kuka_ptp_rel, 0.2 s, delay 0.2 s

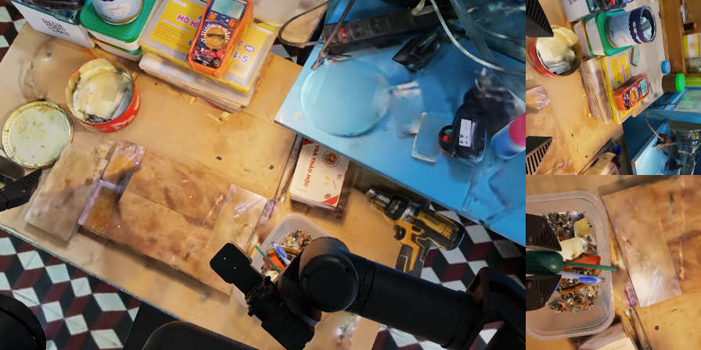R joints -48 -27 88 -117 -117 67 -82, 227 -27 108, 23 2 -97, 90 -38 20, 29. L joints 34 10 61 -135 5 38 -75, 273 442 281, 75 -33 -58, -41 -91 -1, 108. Camera 159 -6 1108, 23 9 -97, 34 -94 0

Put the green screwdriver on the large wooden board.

R: PTP_REL {A1 -7.29, A2 2.40, A3 -2.28, A4 3.09, A5 5.02, A6 12.00, A7 17.03}
R: GRIP(0.0)
